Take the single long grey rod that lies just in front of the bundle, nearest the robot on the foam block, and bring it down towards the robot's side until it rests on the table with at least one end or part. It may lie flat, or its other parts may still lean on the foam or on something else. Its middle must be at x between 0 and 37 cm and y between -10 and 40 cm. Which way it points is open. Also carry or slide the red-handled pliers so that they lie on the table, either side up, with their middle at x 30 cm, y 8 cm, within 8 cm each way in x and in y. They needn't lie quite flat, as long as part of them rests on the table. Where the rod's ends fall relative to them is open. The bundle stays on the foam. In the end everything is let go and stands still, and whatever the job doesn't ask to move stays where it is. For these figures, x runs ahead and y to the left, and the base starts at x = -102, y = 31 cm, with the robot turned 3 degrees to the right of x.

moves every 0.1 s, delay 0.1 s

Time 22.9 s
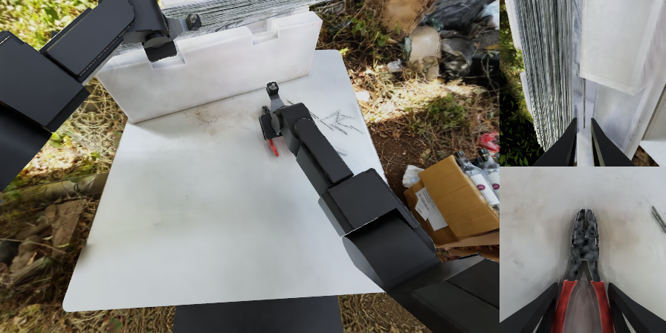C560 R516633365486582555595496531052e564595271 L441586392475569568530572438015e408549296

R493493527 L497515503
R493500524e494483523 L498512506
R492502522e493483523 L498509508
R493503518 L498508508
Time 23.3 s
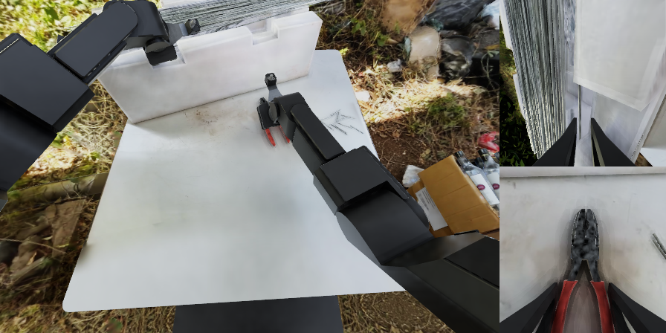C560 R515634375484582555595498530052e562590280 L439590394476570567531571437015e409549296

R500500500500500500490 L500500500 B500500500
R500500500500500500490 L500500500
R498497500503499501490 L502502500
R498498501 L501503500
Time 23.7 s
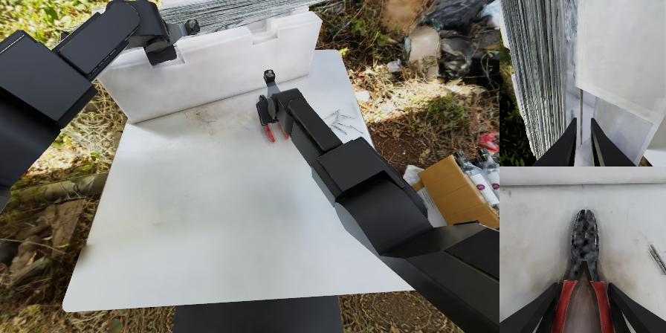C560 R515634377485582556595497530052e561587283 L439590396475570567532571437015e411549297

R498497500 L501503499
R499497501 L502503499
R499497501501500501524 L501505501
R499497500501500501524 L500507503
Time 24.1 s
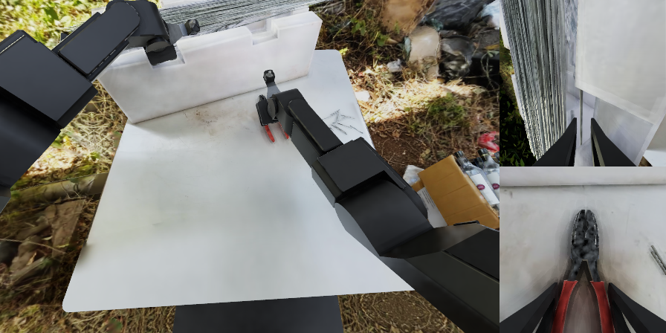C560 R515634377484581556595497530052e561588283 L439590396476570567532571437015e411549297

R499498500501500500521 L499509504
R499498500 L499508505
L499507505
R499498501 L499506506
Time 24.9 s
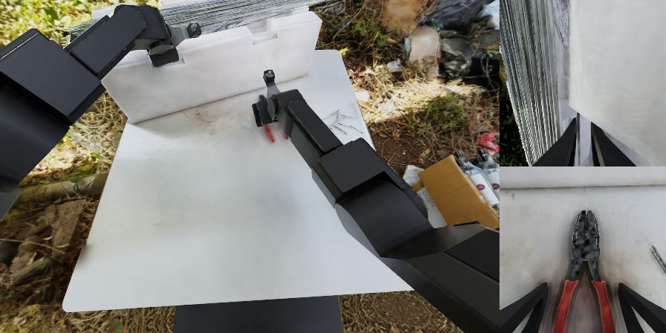C560 R514634377484581556595498530074e561588282 L439594399477570567531571437015e413548299

R502499501 L497503500499500500485
L497504500499500500485
L496506498
L497505498
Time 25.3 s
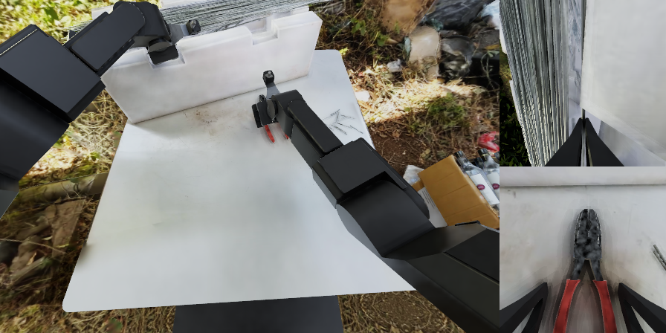C560 R514634376484581557595497531074e562588283 L438593400477570568531571437003e414547300

L499503499
L500503499
R501499500 L499500498499500501498
R501497500 L499497498
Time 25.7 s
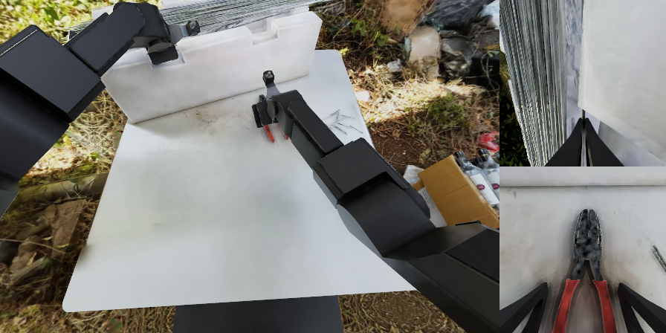C560 R514634376484581557595497531074e562587283 L438593400476570567531571437003e414547300

R500496500 L501495498499501502498
R499495499 L502492499
R496493499 L501490499500502502498
R496493499 L501491499500502502498
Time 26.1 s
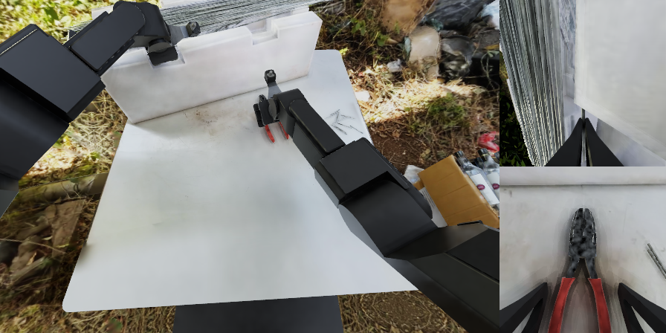C560 R515633376485581556595497530074e563587283 L438593399475571566530570436003e414547300

R496492498 L500490499
R497492498 L500487500500500502498
R496492498e505498502 L500485502
R497492498e506498502 L502482503
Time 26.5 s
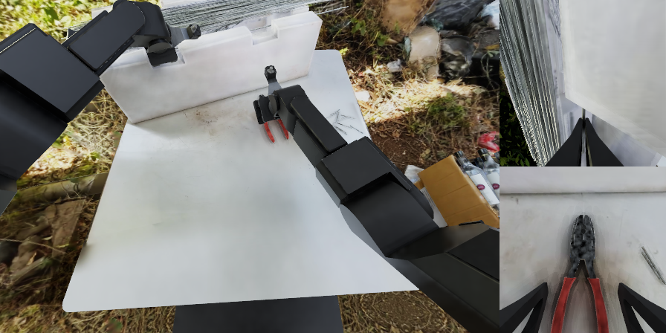C560 R515630376484581557595497530074e563587283 L438593398473572564527569434003e413547300

R498492498 L502482503
R497490499 L502483503
R495491499 L502483503
R496492499 L502482502
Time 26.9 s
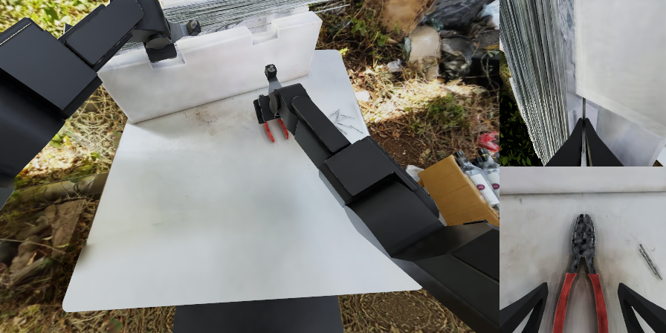C560 R515628375485581556595497530074e565587283 L438591398473572564527569433003e413546300

R497494499 L501483502
R497494499 L500483501
R497495498 L501482501
R497495498 L501483501
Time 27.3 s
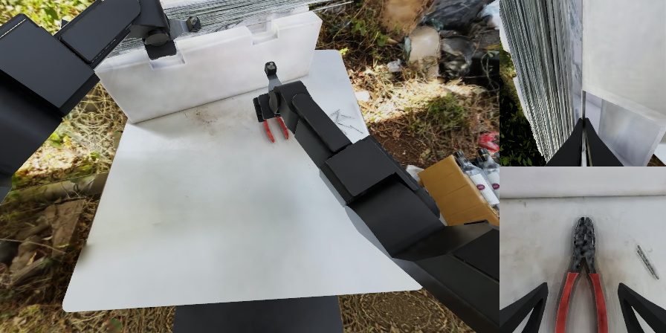C560 R515626375484581556595497530074e565587283 L438589397473572564527569433003e413545300

R497496499 L501482501
R497496499 L501482500
R497497499 L501483500503501499498
R497498499 L501486502503501499498
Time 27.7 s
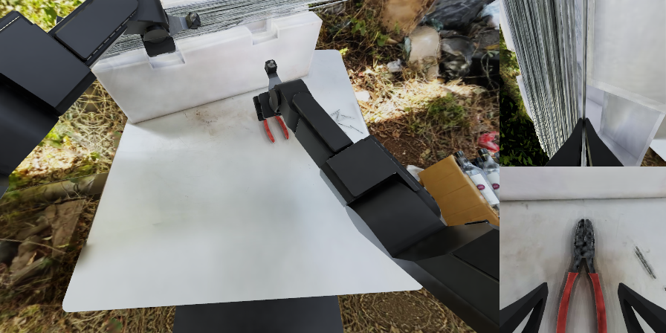C560 R515625375484581557595497530074e566587283 L439586396473572564527569433003e412545300

R497499499e502498502 L500489502
R497499499e503498502 L500490502
R498499499 L500490502
R498497501 L500490502
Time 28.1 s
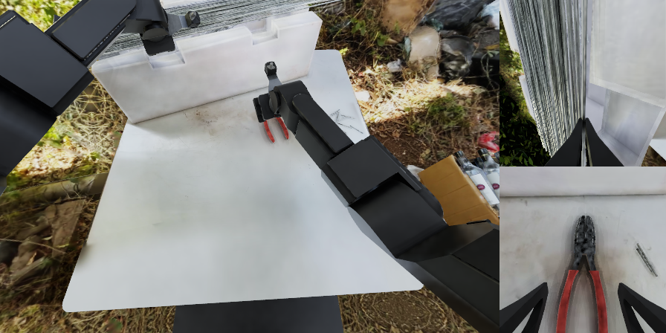C560 R515626374485581556595497531074e566587283 L439585396473571565526570434003e411544299

R498497501 L499492502
R498498500 L499494501
R498498501 L500498500
R499499501
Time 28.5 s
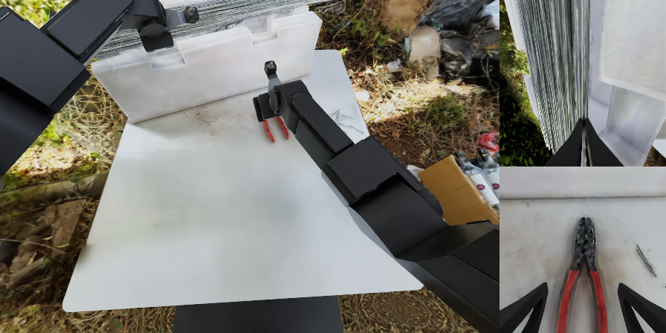C560 R515625374484581556595497531074e567587283 L439583397474571566527571434003e410544299

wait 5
R501493490502499502500 L503493492
R502486480504499504500 L507486484
R507483470506499504500 L506487479
R511491462505500503500 L504493478500503499498
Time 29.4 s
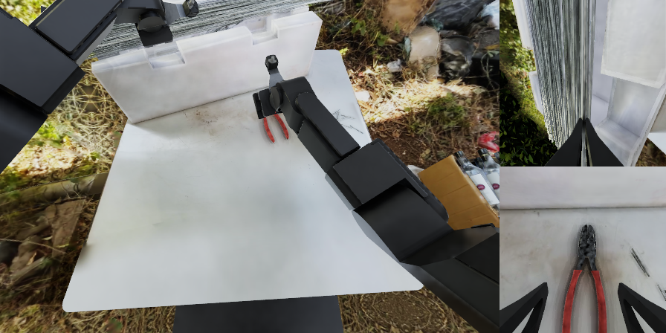C560 R514619371481578560595498532074e569588280 L440577393473570566527571435003e408544298

R513489462506501503500 L502502475498503500498
R508490477504501502500 L500504483
R510492477504503502500 L498506480499502500498
R515494472505505501500 L496511471498503499498
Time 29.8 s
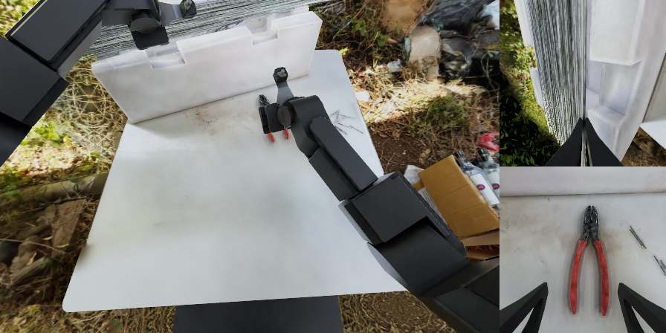C560 R517617359479574564595500531074e575595268 L440575386475571566526571434003e403546293

R518496463506505501500 L490515464497504500498
R515502472503504500500 L492513474498503500498
R514498474503504501500 L495509476499503500498
R517494472505505501500 L496511470498504500498
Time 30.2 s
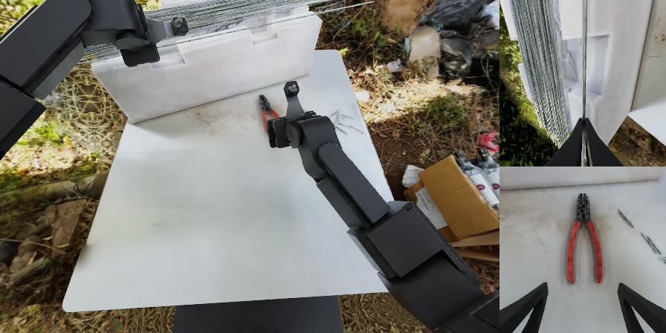C560 R522616349483571569597500525074e579599257 L437578376478573565524569431003e396548286

R520495464505505501500 L492515463497504500498
R516502471502504500500 L491513473497502500498
R515497474504504500500e505507467 L494510474498503500498
R518493472506506500500 L495511470498504499498
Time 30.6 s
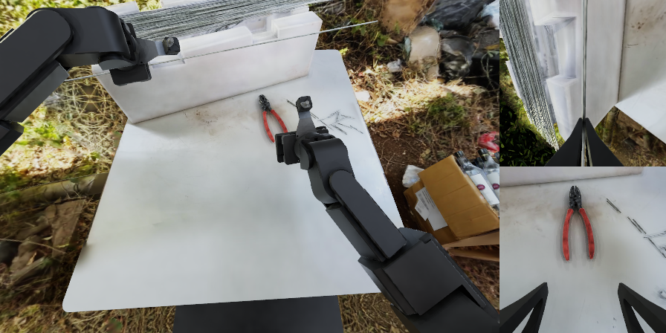C560 R527615338486567573598499520074e582602245 L435582365481575564521567428003e389550278

R520496463504507502500 L492514463497505500498
R514501471502504501500 L491514473497502501498
R516496475504504500500 L495514475498503500498
R519494472505505500500 L497517472497504499498
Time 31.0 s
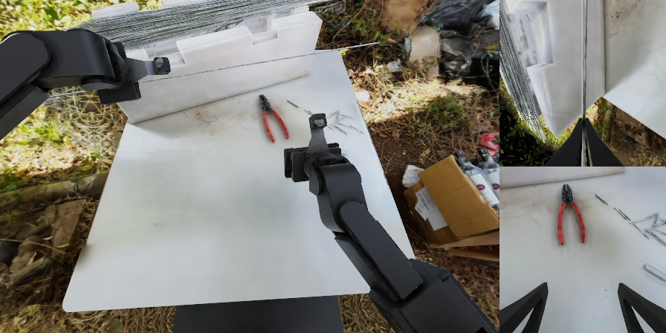C560 R532613327490562578599500513074e584604233 L432585354484576563518565426003e383549270

R521497463504506500500 L492523463496505500498
R516500471502504499500 L492517474497503500498
R514492475503504500500 L495519477496504501498
R518485473506506500500 L497524477494505500498
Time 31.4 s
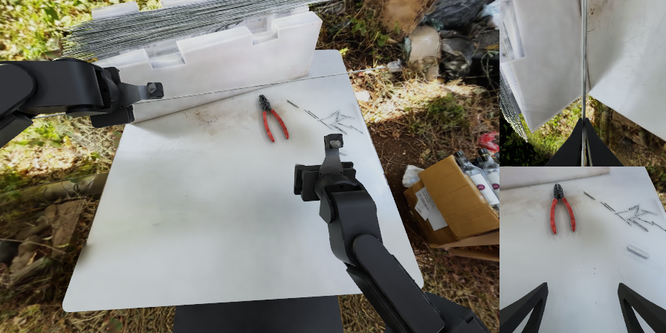C560 R537612317494558581600500507074e587603220 L430591344489578561514562423003e378549262

R519484465506506501500 L494531471492505501498
R514493473502504500500 L492525478494503501498
R510482486503502499500 L497528483494504501498
R508470492505501499500 L499534485492505500498
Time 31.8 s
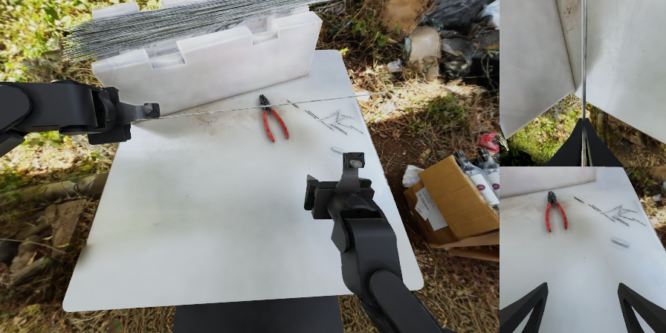C560 R541608307498554584600501502074e588601210 L429598337493582557510558419003e376548257

R507463490506501500500 L497544481489505501498
R506475493504500500500 L493533488492502502498
R503485494 L495533490493502501498
R504489494501501499500e497500494 L498538491492504500498
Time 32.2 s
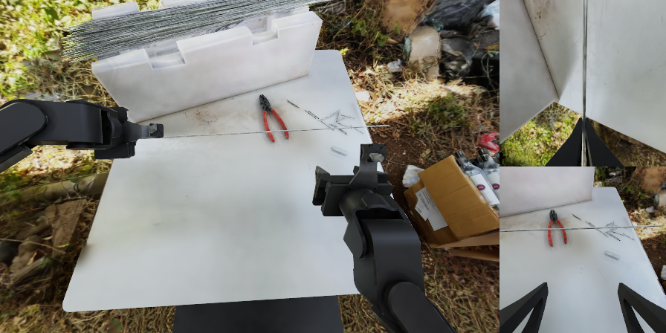C560 R543596305499548588600501501074e589601210 L429608333497586550504551414003e377549257

R503485496e495501494 L498547487489504501498
R503491496 L500546488490504501498
R503495498 L501542489491504500498
R504499498 L499535492494502501498
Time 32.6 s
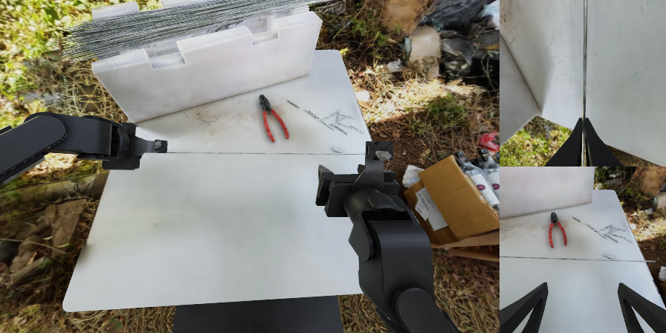C560 R543593304499547588600500501074e589601209 L429620330500591542497542409003e378552258

R504499498 L499530494496500501498
R504499498 L502526494
R502499499 L501524494
L501519494
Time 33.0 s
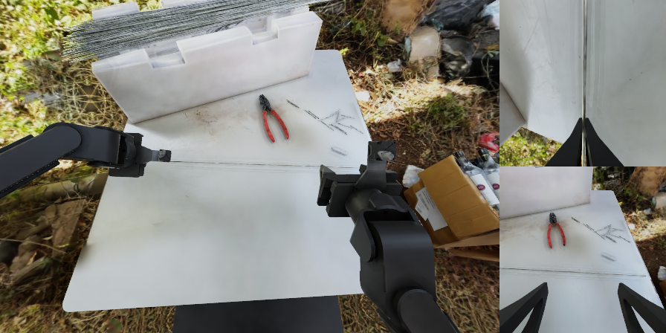C560 R544593304500547588600500500074e588601209 L428628330500592539496539408003e380554260

L501513494
L502509495498500500523
L502509496499500500523
L502509496499500500517
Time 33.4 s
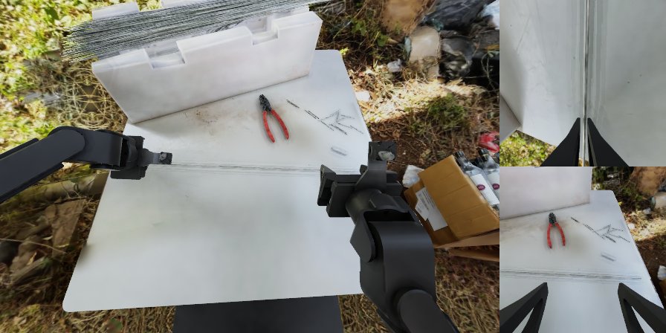C560 R544593304500547588600500500074e588601209 L428630330500592539496539408015e380555260

L502509494
L502508495
L500504498
L499502499
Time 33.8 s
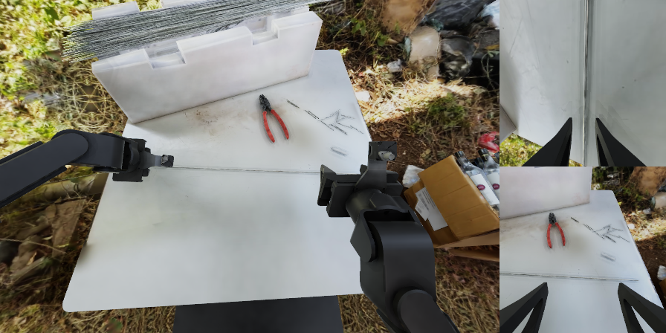C560 R544593304500547588600500500074e588601209 L429632328500592538496538408024e381556260

L500490497
L500480495
L501467494501500499509
L497458495502500500509
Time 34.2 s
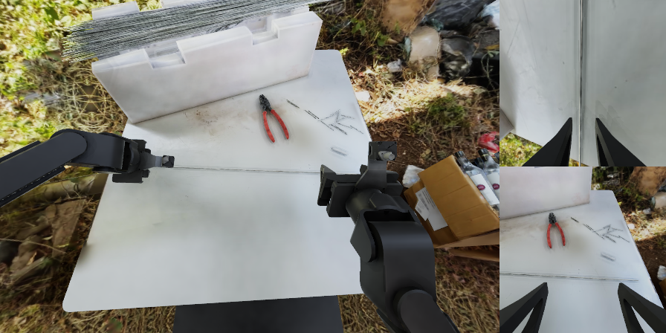C560 R544593304500547588600500500074e588601209 L429630326499593536497536407026e380555259

L496459496502501501506
L499462499503501500506
L500466501503501500505
L498472500
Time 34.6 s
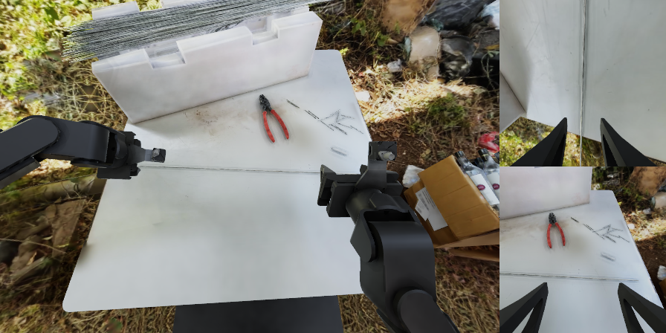C560 R544593304500547588600500500074e588601209 L429618323499594535497535406036e377550256

L498475501
L499479501
L498483501
L498484502
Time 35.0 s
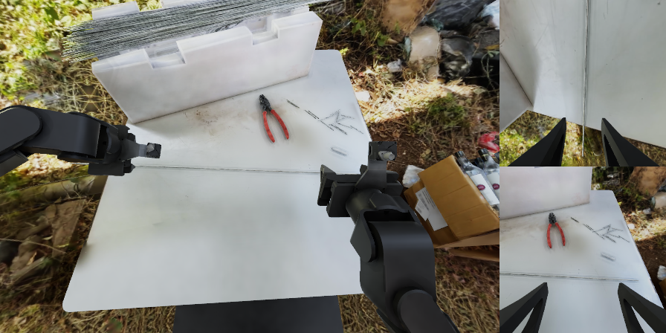C560 R544593304500547588600500500074e588601209 L429612322499594535497535406037e375547256

L497484501
L497484502
L498484502
L498485501
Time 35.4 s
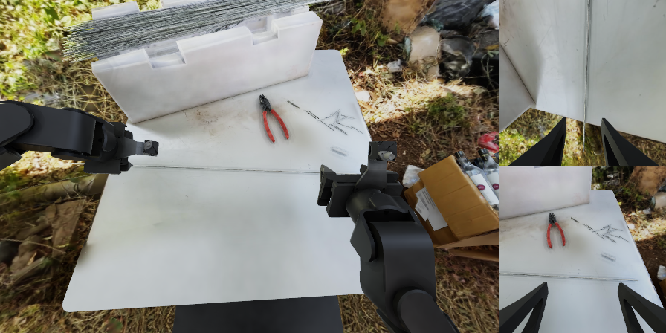C560 R544593304500547588600500500074e588601209 L429610321499594535497535406037e374545255

L498487502
L497490502
L498491503
L498491503
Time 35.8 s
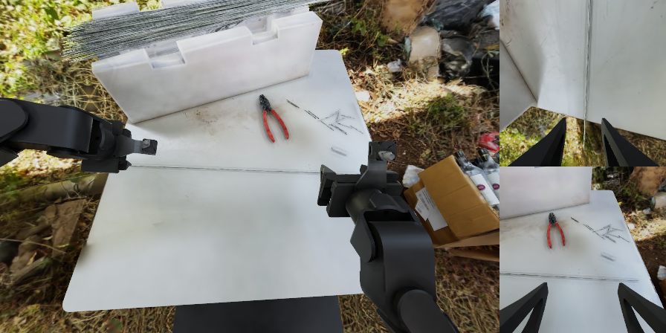C560 R544593304500547588600500500074e588601209 L429608321499594535497535407037e374544255

L498491503
L498494502
L499497501
hold
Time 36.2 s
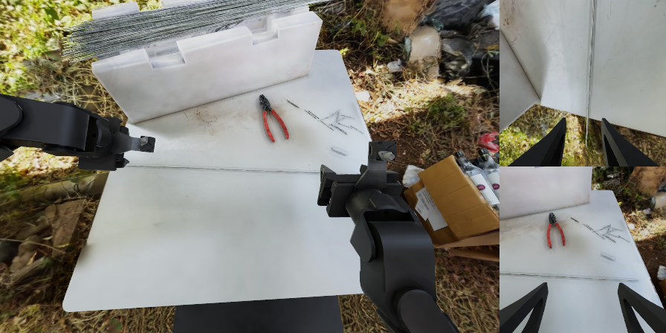C560 R544593304500547588600500500074e588601209 L428606322499593537496537407037e374544255

hold
hold
hold
hold
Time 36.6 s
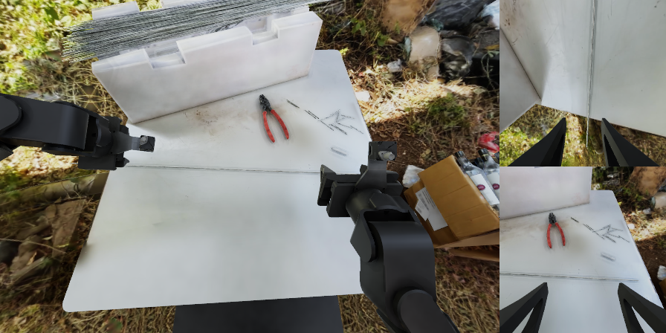C560 R544593304500547588600500500074e588601209 L428606322499593537496537407037e374544255

hold
hold
hold
hold
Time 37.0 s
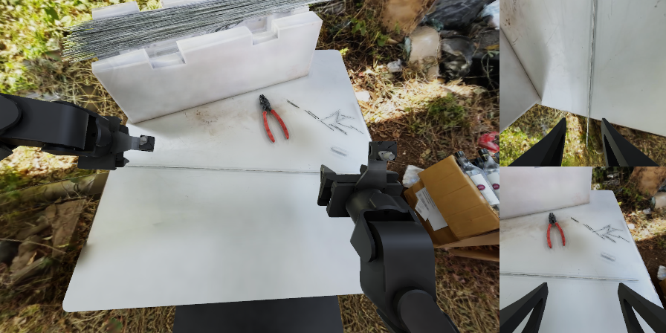C560 R544593304500547588600500500074e588601209 L428606322499593537496537407037e374543255

hold
hold
hold
hold
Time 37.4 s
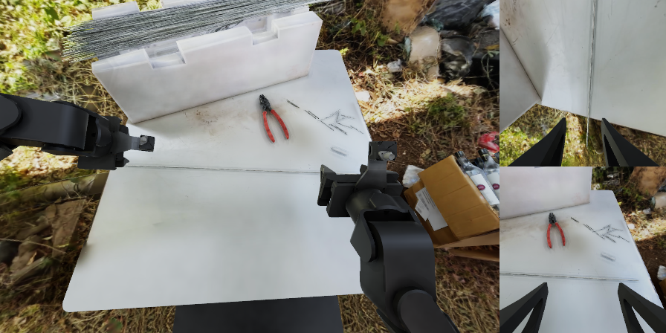C560 R544593304500547588600500500074e588601209 L428606322499593537496537407037e374543255

done
